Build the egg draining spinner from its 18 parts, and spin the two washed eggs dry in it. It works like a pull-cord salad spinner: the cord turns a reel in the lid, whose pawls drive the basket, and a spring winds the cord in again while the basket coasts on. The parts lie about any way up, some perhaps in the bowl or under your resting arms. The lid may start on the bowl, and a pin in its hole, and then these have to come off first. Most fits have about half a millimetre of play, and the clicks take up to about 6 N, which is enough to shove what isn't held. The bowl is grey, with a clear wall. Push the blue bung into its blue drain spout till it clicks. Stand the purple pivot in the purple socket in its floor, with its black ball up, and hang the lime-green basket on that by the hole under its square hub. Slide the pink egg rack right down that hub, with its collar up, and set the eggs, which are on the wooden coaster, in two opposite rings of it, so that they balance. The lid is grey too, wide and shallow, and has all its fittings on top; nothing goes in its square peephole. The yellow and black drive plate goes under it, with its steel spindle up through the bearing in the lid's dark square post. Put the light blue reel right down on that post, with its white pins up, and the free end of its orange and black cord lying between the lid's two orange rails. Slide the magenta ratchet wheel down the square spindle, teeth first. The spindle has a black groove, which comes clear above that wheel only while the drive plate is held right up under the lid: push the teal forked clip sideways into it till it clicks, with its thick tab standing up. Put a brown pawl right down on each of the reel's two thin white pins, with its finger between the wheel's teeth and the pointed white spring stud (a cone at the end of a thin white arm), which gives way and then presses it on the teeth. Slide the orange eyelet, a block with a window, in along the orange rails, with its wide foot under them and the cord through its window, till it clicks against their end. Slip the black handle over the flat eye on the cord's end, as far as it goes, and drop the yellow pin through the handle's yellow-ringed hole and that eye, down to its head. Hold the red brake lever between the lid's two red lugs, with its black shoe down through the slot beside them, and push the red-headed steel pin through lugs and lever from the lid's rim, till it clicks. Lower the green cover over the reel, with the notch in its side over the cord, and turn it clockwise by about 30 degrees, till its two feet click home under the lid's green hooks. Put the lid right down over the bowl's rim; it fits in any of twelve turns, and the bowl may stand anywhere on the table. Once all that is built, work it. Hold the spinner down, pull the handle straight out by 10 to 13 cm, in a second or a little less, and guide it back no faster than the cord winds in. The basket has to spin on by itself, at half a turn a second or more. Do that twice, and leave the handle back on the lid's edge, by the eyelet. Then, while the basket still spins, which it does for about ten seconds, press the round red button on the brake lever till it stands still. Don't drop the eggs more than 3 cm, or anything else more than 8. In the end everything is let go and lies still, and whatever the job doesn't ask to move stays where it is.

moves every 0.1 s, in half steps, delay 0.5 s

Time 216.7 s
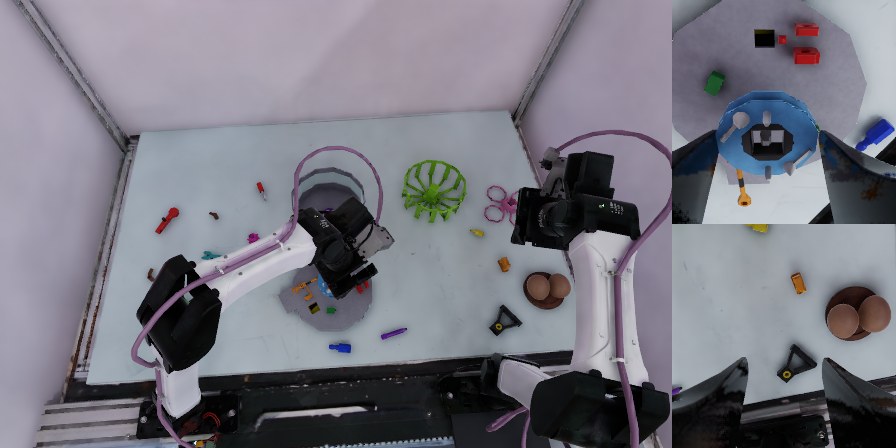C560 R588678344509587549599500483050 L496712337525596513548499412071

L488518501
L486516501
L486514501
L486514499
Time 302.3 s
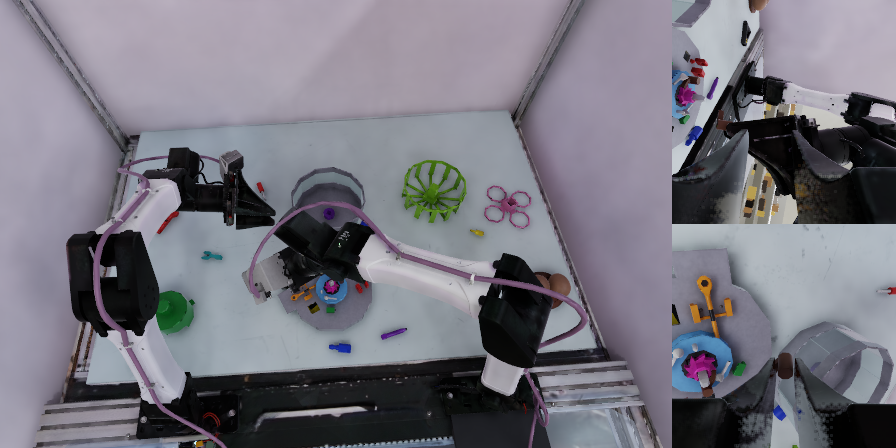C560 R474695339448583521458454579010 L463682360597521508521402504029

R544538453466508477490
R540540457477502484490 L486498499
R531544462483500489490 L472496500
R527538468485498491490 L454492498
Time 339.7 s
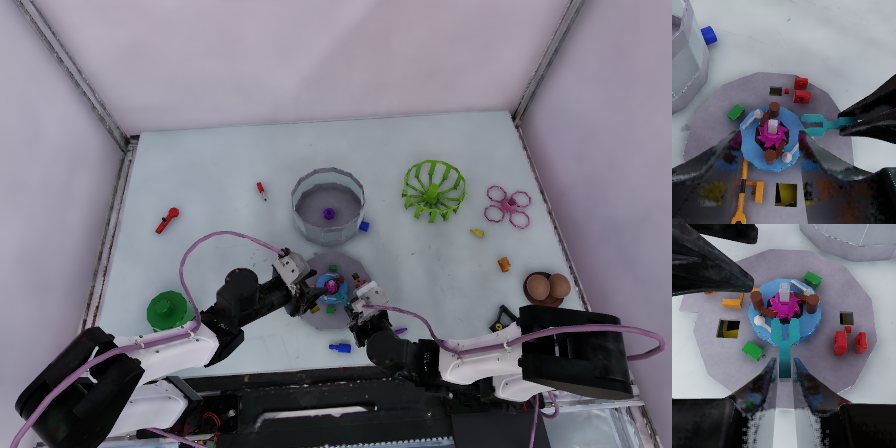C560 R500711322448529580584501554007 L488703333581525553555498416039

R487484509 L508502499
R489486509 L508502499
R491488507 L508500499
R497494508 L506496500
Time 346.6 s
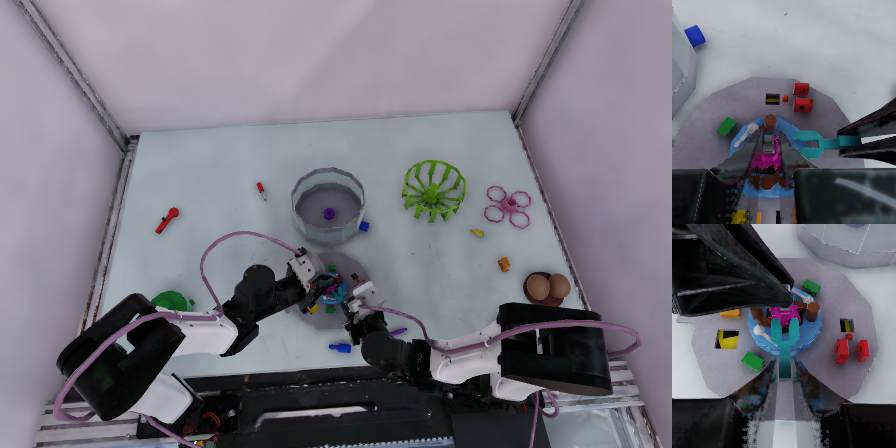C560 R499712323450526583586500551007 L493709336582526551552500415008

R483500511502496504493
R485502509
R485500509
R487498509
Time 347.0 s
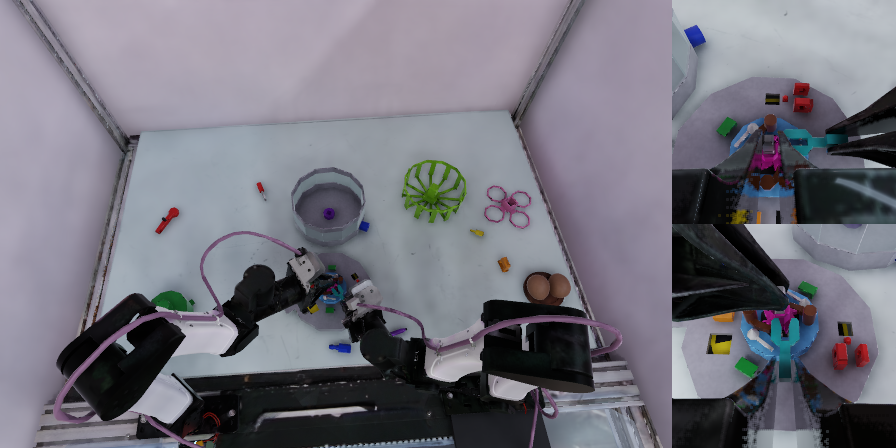C560 R498713325451525584586500551007 L493709336582526551552500415008

R487494509
R487494509
R489494509
R489494509
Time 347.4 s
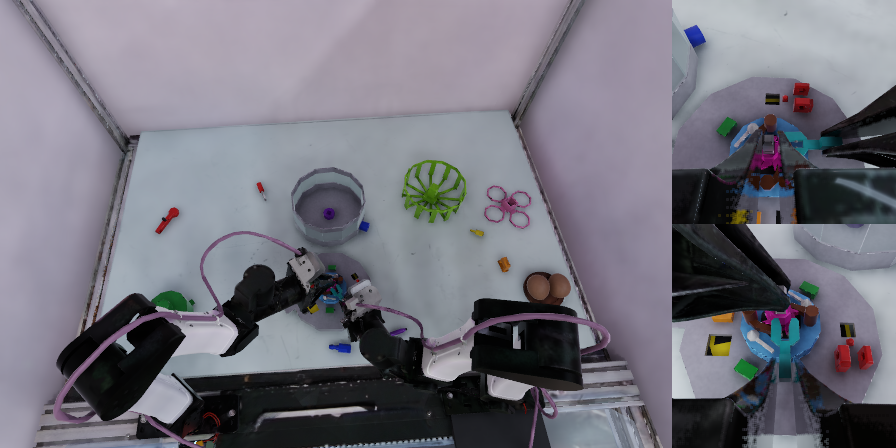C560 R498714326451525583586500551007 L493709336582526551552500415008

R489494507
R490494505 L502498496
R492494503 L502498496
R492492503 L502498496
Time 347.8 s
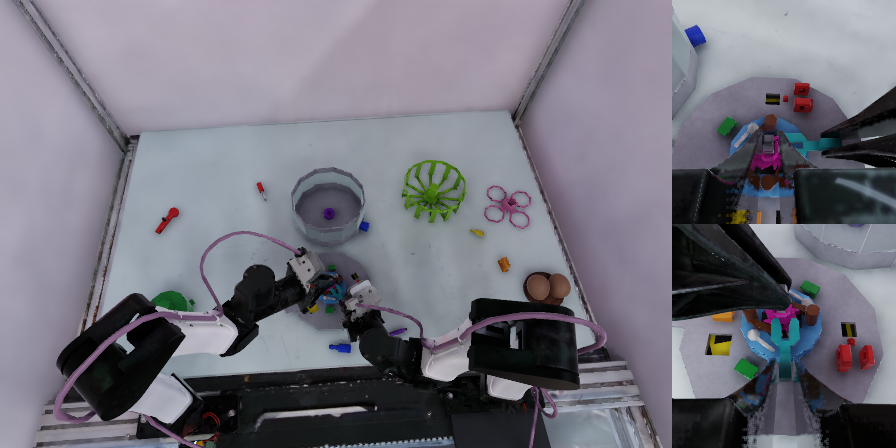C560 R498715326451525583586500551007 L493709336582526551553500415008

R494492504 L504498494
R496494502 L502498496
R498496500 L502500494
R498496500 L502498496
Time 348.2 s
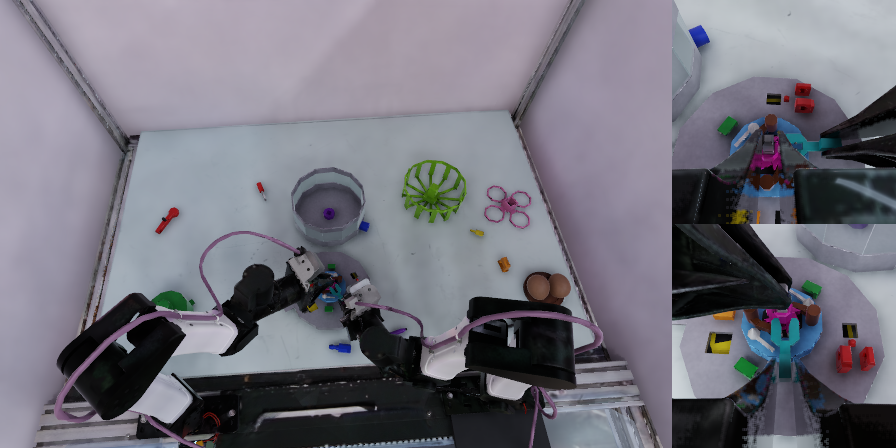C560 R497715326450525583585500552007 L493709337582526551553501415008

R498496500 L502498496
R498496500 L502500496
R498496500 L502500496
R498496500 L502498496
L502500496
L502500494
L502500494
L502500494
L502500494
R498498506 L502500494
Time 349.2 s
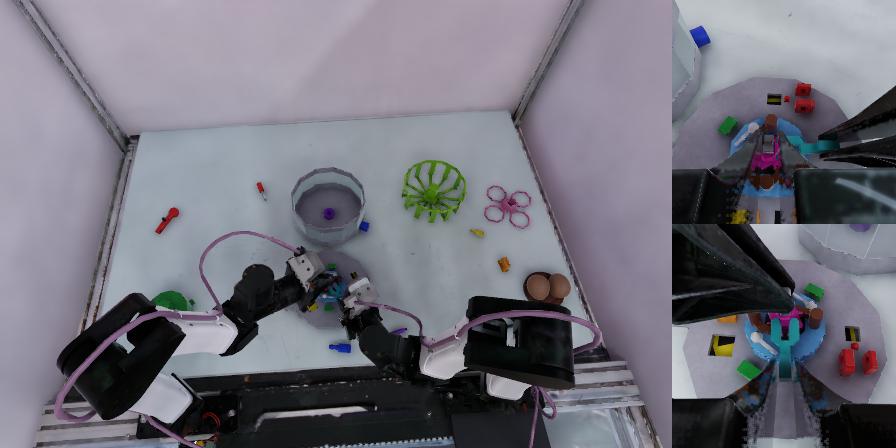C560 R496714327449524583585500552008 L493709337582526552553501415008

R495498508 L502500494
R493496507 L502500494
R494496505 L502500494
R494496505 L502500494
R494494505 L502500494
R494494504 L502500494
R496492504 L504500494
R494492502 L505500492
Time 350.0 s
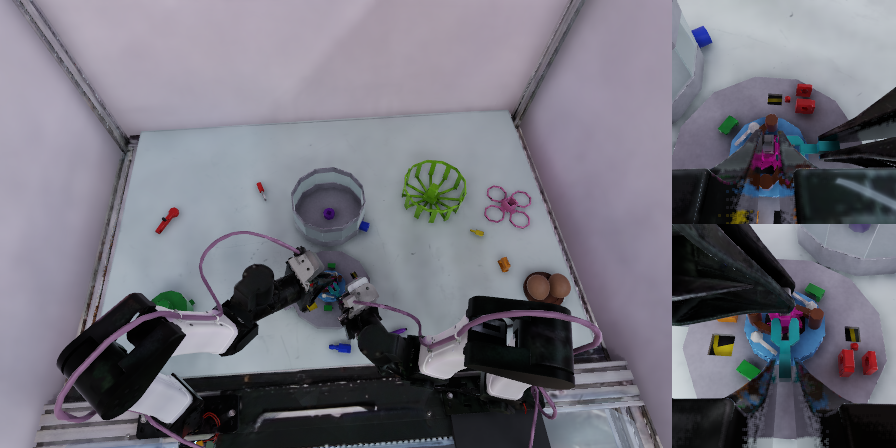C560 R496714327450524583586500552008 L493709337581526552554501416008

R492490499500498504493 L505500492
R497484492 L505500492
R501476486 L505500492
R508468479 L505500492
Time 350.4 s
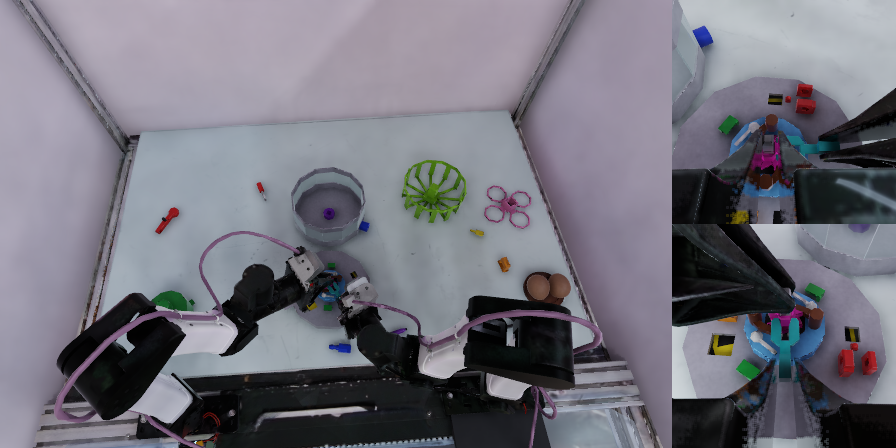C560 R496714327450524583586500552008 L492709337581526552554501416008

R512462477 L503502492
R514466473 L500502496
R517480467 L494504505
R510490477 L487510509500494504493
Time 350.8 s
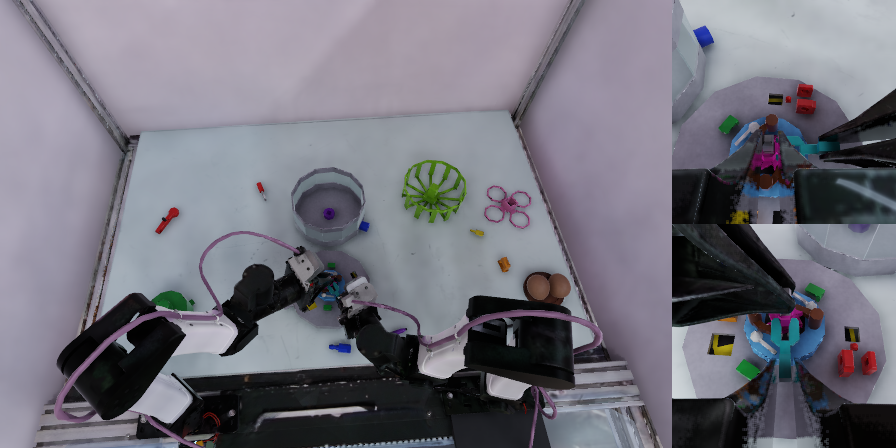C560 R496714327450525583586499552008 L492709338581526552554501416008

R505496488496496504493 L485512515500490506493
R501500492498496506493 L480516518499488508493
R496504496498496506493 L480516518499488508493
R494508500498496506493 L481516516499488508493
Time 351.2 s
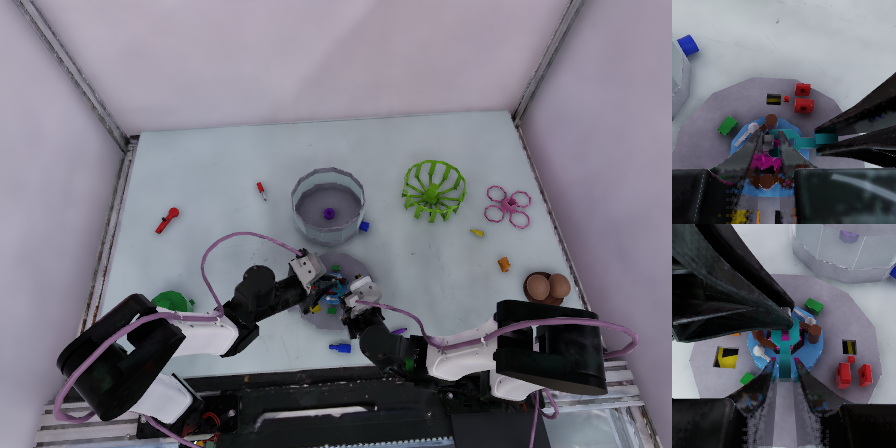C560 R498709326451524584586499550008 L495707335585524548549500413008

R494512504498496506493 L485516511499492508493
R492514505498498506493 L489514507500494506493
R494510504498498506493 L494508504
R496504502500498506493
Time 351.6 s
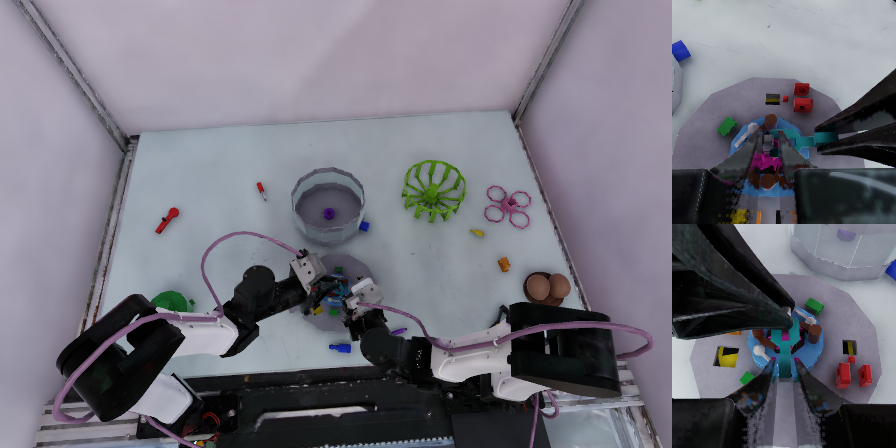C560 R499708325452524584586498550008 L496706334586523546548499412008

hold
hold
L502498496
L502498496
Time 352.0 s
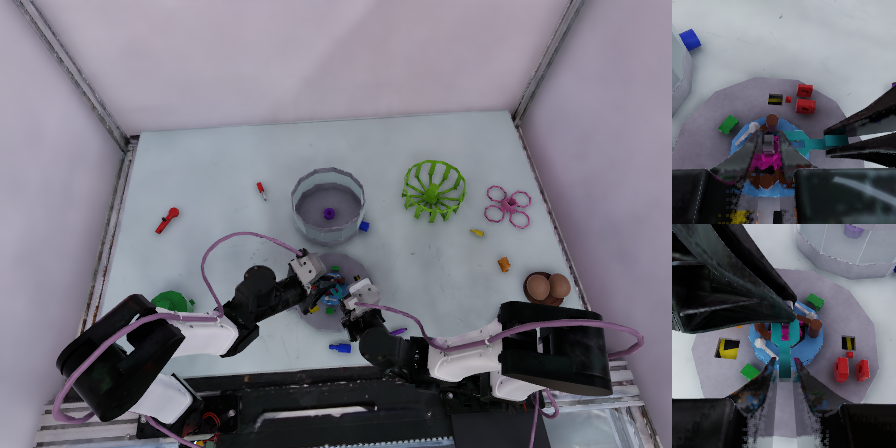C560 R497710325450525583586499552008 L494708336583526550552500414008

hold
L502500496
R504502498
R504504498
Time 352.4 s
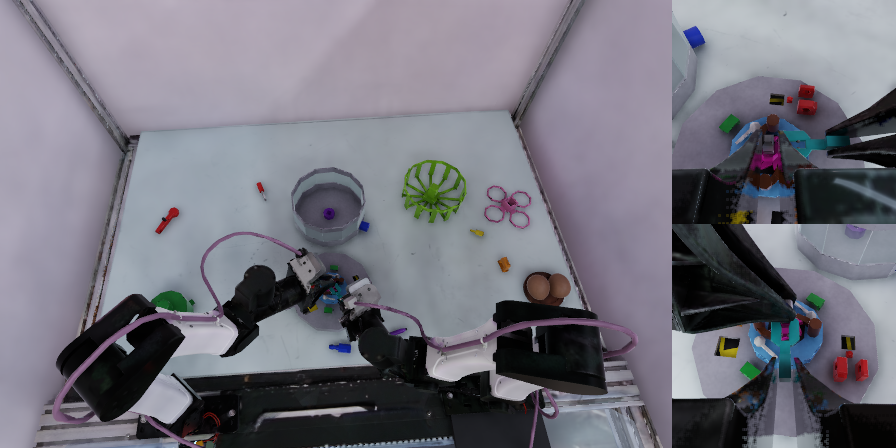C560 R497710325450524583586500552008 L493709336582526551552501415008

R504504498
R504504498
R504504498
R504504500
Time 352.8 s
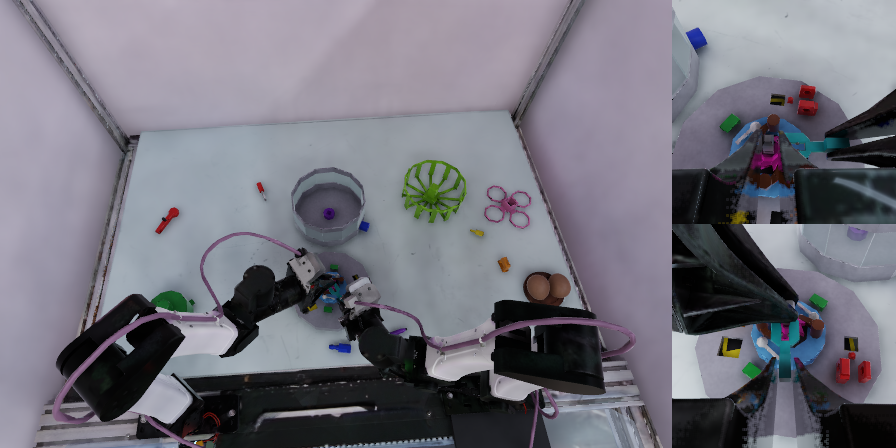C560 R497710325449524583585501552008 L493708336582526551553501415008

R504504500
R504502500
hold
hold
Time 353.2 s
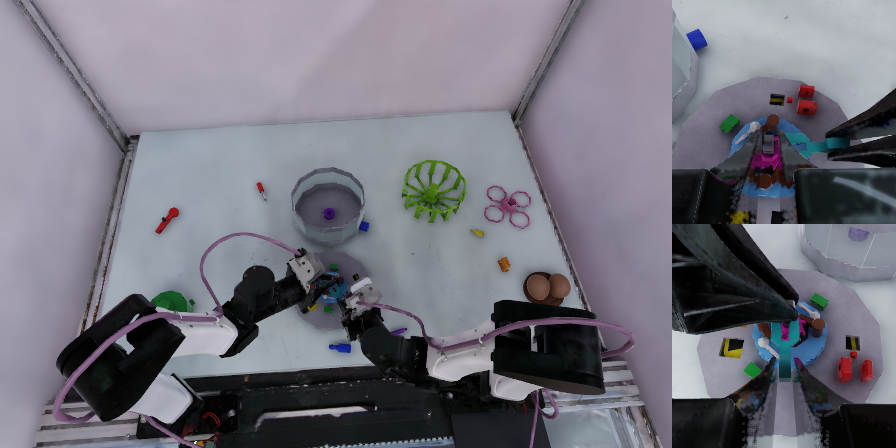C560 R497710325449523583585502553008 L493708336582525551552501415008

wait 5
R502504506
R499508510
R499512512
R497514514
R495514510
R494516505
R496518504
R498522502
R500522500498498494493
R502522500499498492493
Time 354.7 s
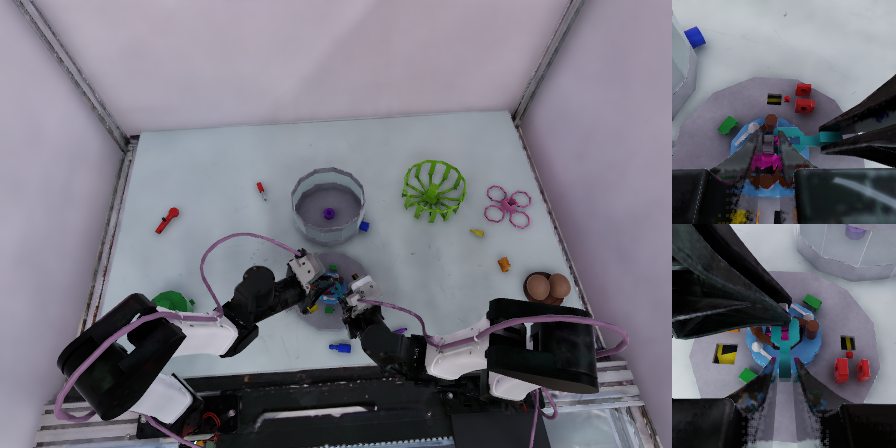C560 R497711326449523583586502551008 L493709336582526551552501415008

R502520498499498492493
R502520498499498492493
R502520498499498490493
R502520498499498490493
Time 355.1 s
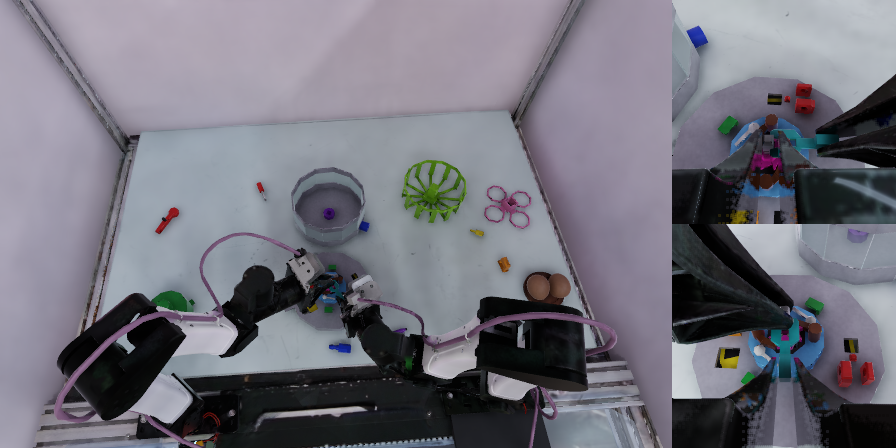C560 R496711327449521583586504551007 L493709336582526551553501415008

R502520498499498490493
R502520498499498490493
R500500500500500500493 L504496498
R500500500 L504496500
R500494500 L502496500
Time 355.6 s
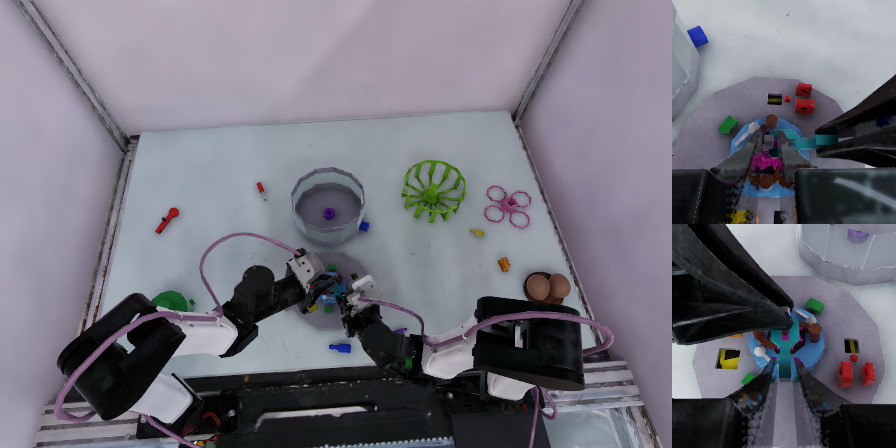C560 R496711327449521583586505551007 L493709336582526551553501415008

R500492500 L502496500
R500492500 L502496500
R500492500 L502496500
R500492502 L502496500
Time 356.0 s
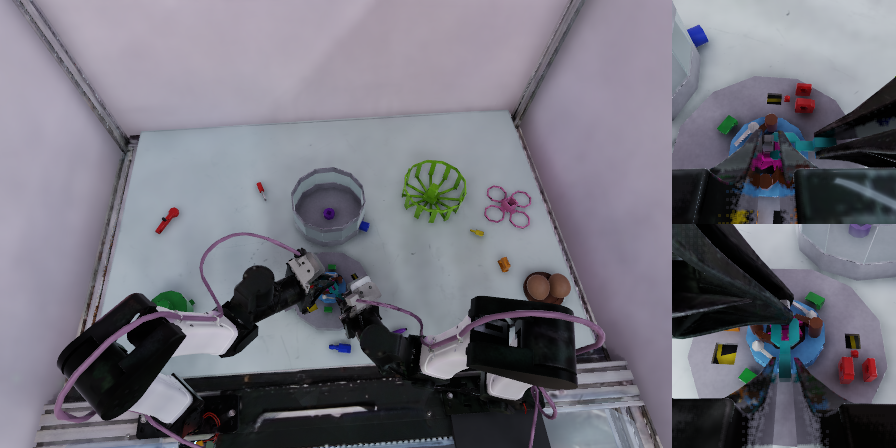C560 R496713327449522583586504551007 L493709336582526551553501415008

R498492504500500502493 L502496500
R496492506
R493494509
R491494509500500500493
R491494511
R489492513500500498493
R487492513
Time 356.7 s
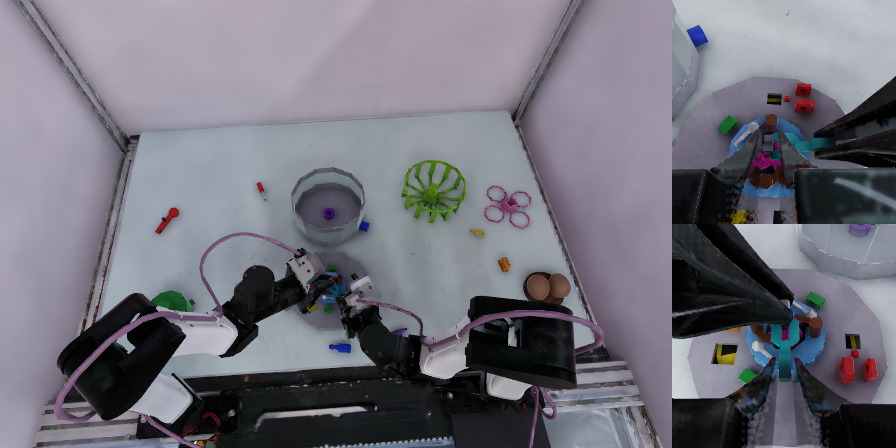C560 R496713327449522583586504551007 L493709336582526551553501415008

R485492515500498496493
R485494515
R485494517
R487494517
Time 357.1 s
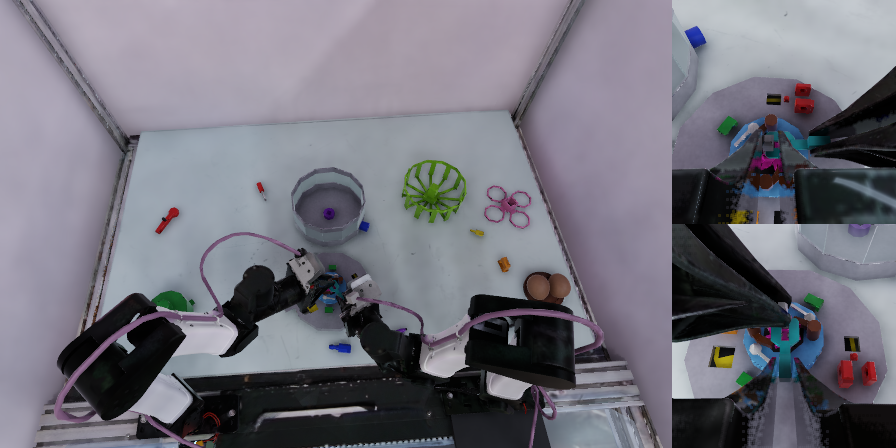C560 R496713328449523583586504552007 L493709336582526551552501415008

R487494517
R487494515
R485492517
R484492519
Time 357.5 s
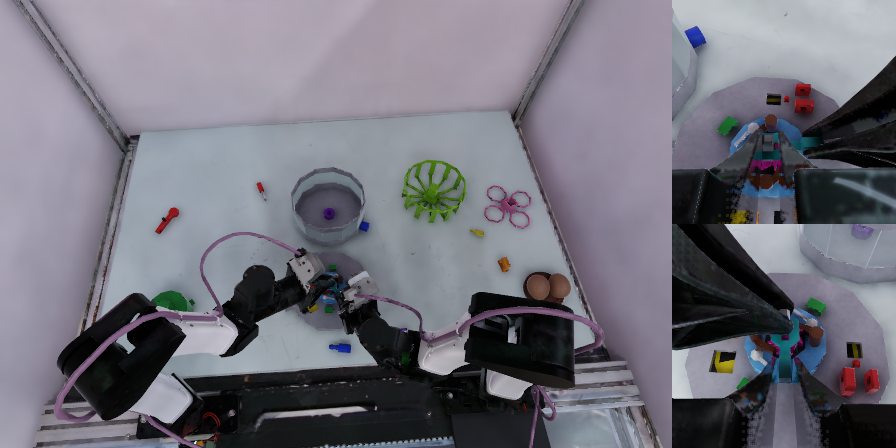C560 R495713329448524582585504552007 L493709336582526551552501415008

R487494517
R484494519
R484492519
R484492521 L504498496
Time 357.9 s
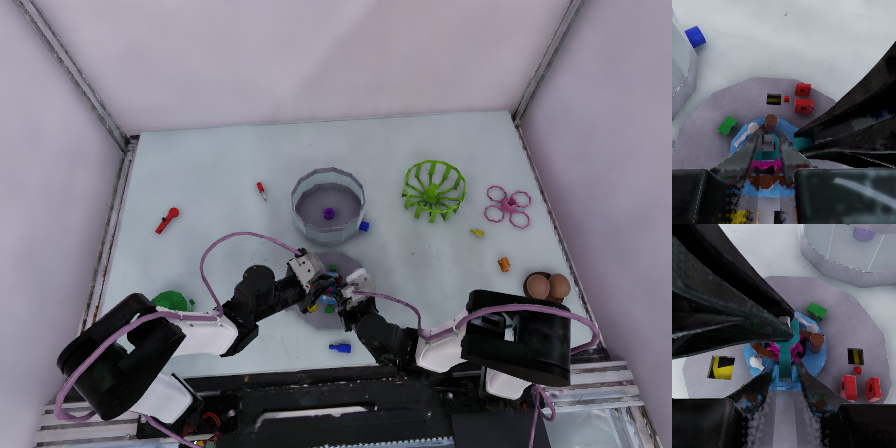C560 R494713331448524582585503553007 L493709336582526551552501415008

R486492521 L507498493
R489492517 L507498493
R491490511 L509498491498506498493
R491490509 L509498489498508498493
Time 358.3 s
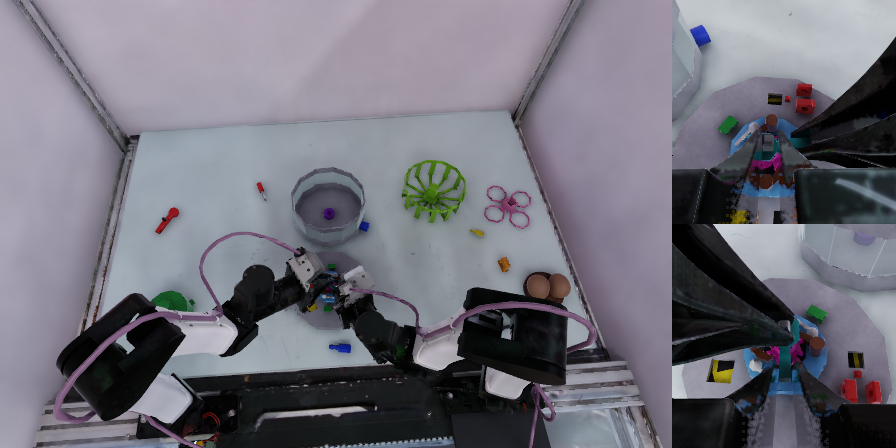C560 R493713332448524582585503553007 L492709337581526552554501416008

R493490511 L509498489498508498493
R493490511 L509498489498508498493
R493490511 L509498489498506498493
R491490511 L509498489498506498493
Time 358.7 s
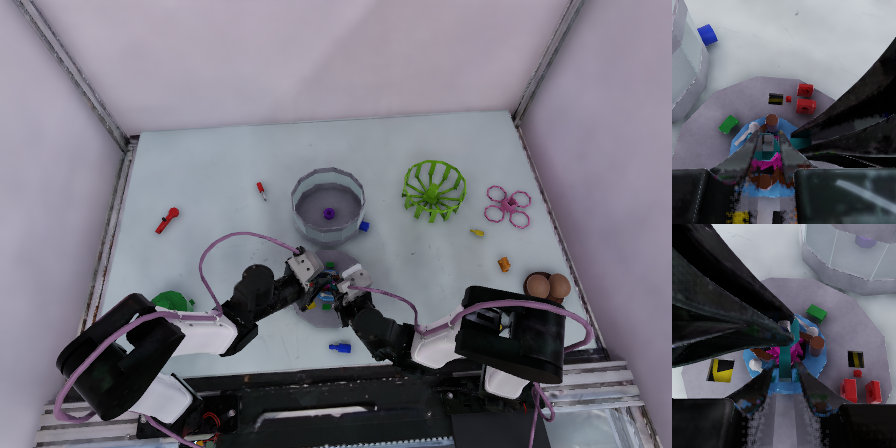C560 R493713333448524582585503553007 L492709338580526554555502417008

R493490511 L509498491498506498493
R493490511 L509498491498506498493
R491490511 L509498491498506498493
R491490509502502500518 L509498491498506498517
R490490505502502500518 L509498491498506498517
R489490507502502500517 L509498491498506498515
R488488503 L494510502
R488486503 L479530510495488508500
R488486503 L477534512495486510500
R488484503 L477534510495488510500
R488484503 L479532510495488510500
